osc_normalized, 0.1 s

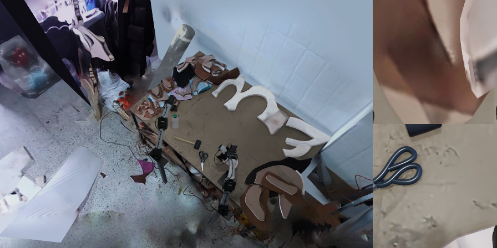R 369 -85 197, 2 65 -76, 100 -4 -1, 98. L 496 657 30, 20 14 -97, 55 -84 0, 97. Camera -509 -392 2525, 35 29 -89, 64 -77 0

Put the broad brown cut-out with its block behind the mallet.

[0.000, 0.000, 0.000, 0.000, 0.000, 0.000, -1.00, 0.000, 0.000, 0.000, 0.000, 0.000, 0.000, -1.00]
